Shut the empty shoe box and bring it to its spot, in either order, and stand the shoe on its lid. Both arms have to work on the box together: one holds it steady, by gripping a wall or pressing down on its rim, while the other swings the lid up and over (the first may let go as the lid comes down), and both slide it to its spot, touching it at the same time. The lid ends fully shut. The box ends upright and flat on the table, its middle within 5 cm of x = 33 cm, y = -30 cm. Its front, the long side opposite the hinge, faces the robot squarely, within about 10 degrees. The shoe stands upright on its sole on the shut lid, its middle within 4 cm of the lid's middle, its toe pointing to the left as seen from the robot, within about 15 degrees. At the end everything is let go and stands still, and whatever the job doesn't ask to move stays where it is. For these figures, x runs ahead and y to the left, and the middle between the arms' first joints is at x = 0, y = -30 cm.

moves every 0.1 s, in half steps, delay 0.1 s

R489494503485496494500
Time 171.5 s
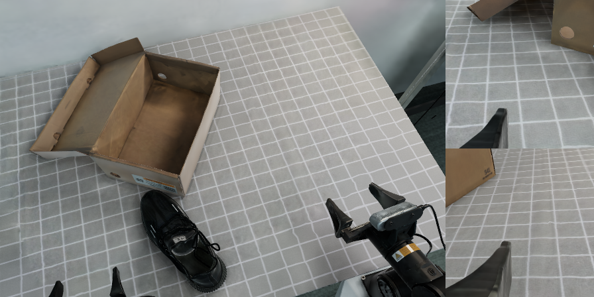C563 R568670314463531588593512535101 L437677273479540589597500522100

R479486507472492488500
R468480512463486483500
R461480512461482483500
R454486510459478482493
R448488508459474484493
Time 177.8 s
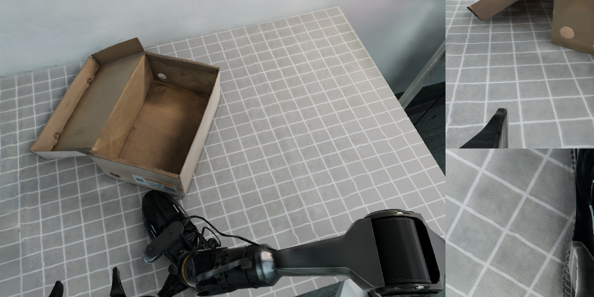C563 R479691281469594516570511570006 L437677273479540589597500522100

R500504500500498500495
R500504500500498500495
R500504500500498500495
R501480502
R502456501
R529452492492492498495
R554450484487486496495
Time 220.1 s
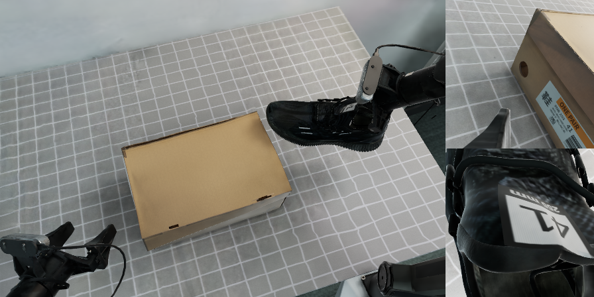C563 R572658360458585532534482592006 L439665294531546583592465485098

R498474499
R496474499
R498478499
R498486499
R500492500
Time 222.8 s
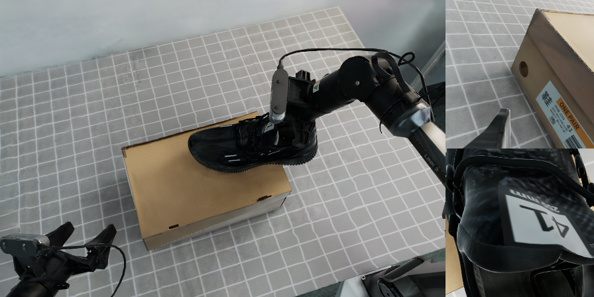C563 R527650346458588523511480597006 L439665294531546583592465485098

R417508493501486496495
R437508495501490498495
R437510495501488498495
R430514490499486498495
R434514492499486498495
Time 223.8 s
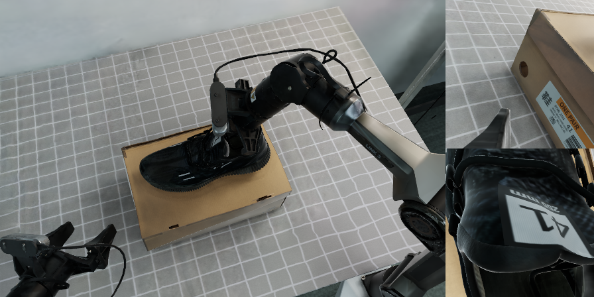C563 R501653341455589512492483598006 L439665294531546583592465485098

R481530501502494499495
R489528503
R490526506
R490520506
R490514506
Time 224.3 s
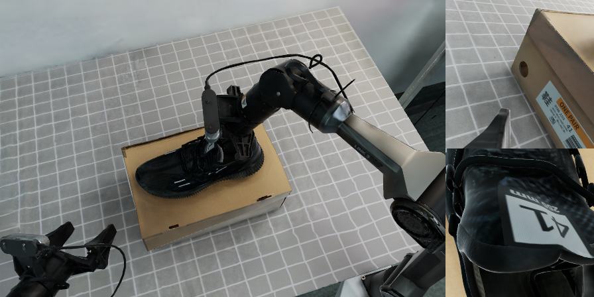C563 R499657340456589510491484598006 L439665294531546583592465485098

R490512506504498501529
R492510506504498501529
R492510506504498501520
R495512505
R497512503
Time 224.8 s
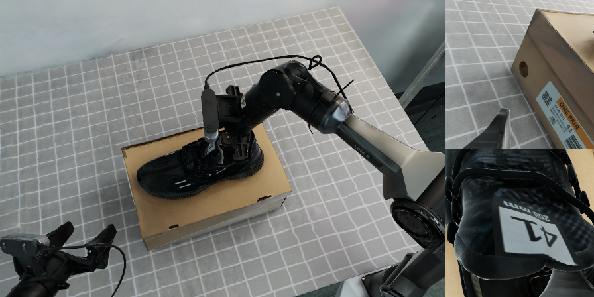C563 R498656341454588512491482598034 L439665294531546583592465485098

R500514500
R502512501
R512478495
R521442491
R538416492507500504500
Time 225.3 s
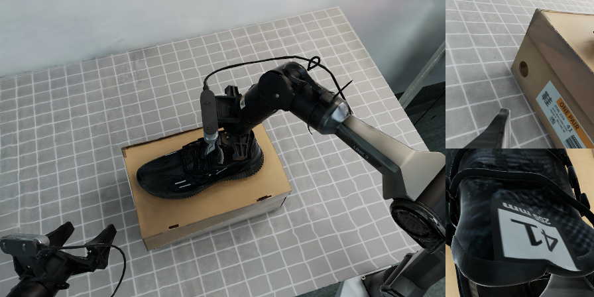C563 R498655340455588511489482598034 L439665294531546583592465485098

R552400494513500512500
R561394499517502519500
R563398499519500522500
R543434496510500515500
R523466494504500507500
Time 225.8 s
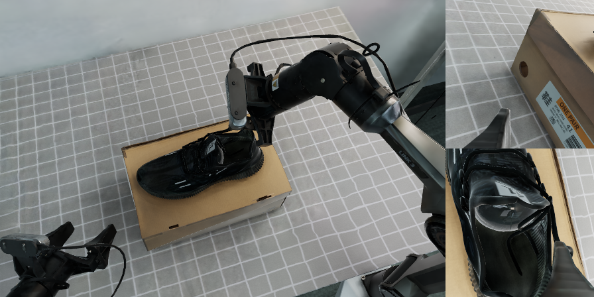C563 R508635341445581522492469595034 L439665294531546583592465485098

R510490494
R506498493
R506496493
R505494495
R505494495
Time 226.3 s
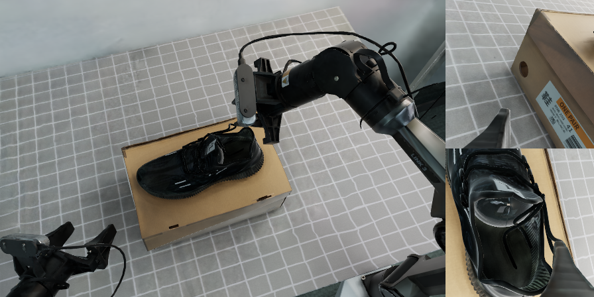C563 R509635340444580522492469595034 L439665294531546583592465485098

R505496497
R502496499
hold
hold
hold
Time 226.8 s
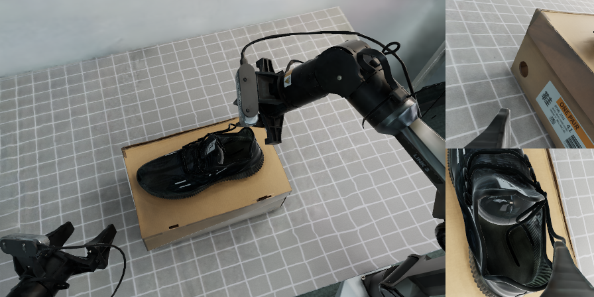C563 R509635340444580521492470595034 L439665294531546583592465485098

hold
hold
hold
hold
hold
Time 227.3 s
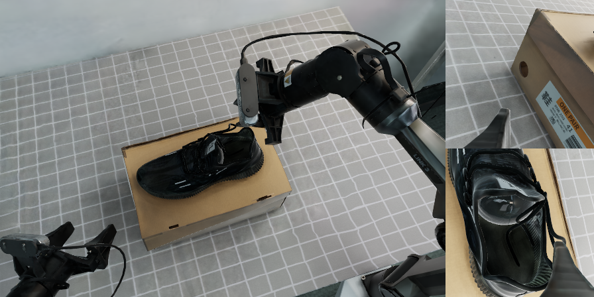C563 R509635340444580521493470595034 L439665294531546583592465485098

hold
hold
hold
hold
hold
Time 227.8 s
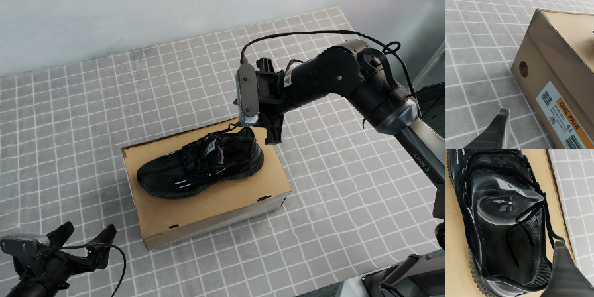C563 R509634340444580521493470595034 L439665294531546583592465485098

hold
hold
hold
hold
hold
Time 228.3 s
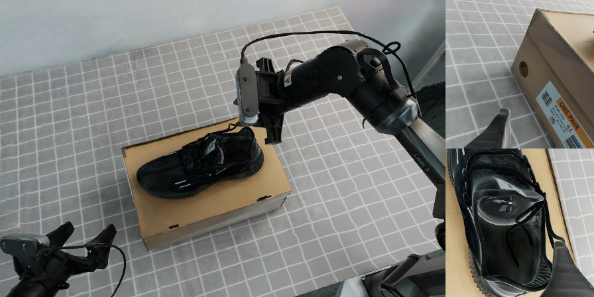C563 R509634340444580521493470595034 L439665294531546583592465485098

done
